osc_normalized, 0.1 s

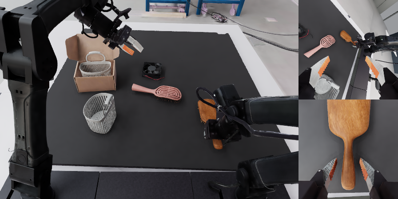R 211 -254 35, 34 -2 -94, -5 -100 1, 57. L 372 42 289, -10 -79 -60, -74 -35 58, 90. Camera -206 0 627, 71 -2 -70, -1 -100 2

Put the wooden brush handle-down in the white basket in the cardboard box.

[0.000, 0.000, 0.000, -0.004, -0.003, -0.002, -0.28, 0.000, 0.000, 0.000, 0.000, 0.000, 0.000, -1.00]
